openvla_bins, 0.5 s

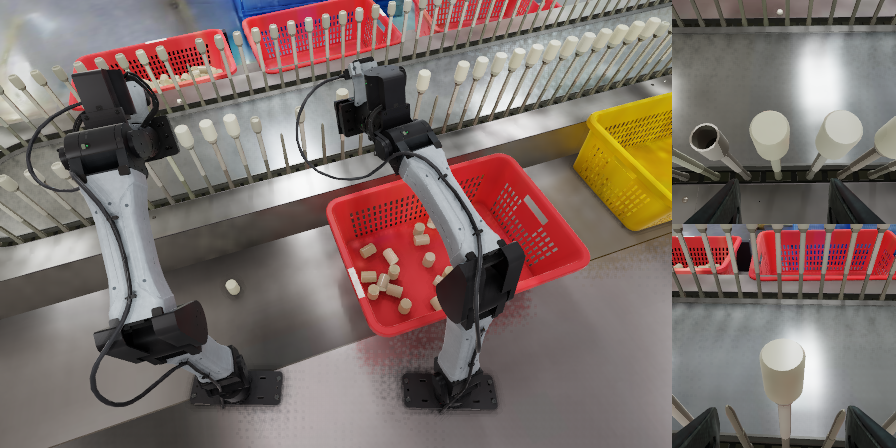R 31 -256 762, -34 -52 78, 93 -32 19, 61. L -343 -161 674, -23 -29 93, 95 -27 15, 44. Camera 874, -2 -54 -84

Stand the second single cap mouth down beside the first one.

122 117 145 128 128 127 160 128 128 128 128 128 128 114
